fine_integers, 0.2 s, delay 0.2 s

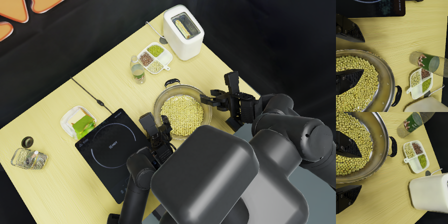R 257 -328 133, 67 -1 -74, -25 -95 -21, 54. L 316 -74 127, 58 -32 -75, -26 -94 21, 56. Camera 122 33 984, 22 -19 -96, -66 -75 0
25745,-32821,13254,-27987,4762,-10773,5448,31643,-7434,12655,26849,-2551,9323,5559

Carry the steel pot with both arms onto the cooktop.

24938,-32461,12739,-27998,4777,-10731,5534,31647,-7423,12646,26858,-2553,9331,5498
